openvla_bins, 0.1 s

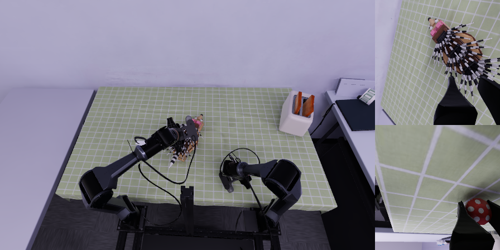R 293 254 1028, 54 32 78, -33 -77 54, 31. L -40 40 908, 15 0 99, 30 95 -4, 35. Camera 1016, -2 -57 -82

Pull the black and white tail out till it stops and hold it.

121 123 122 133 126 141 0 124 132 126 134 128 141 88
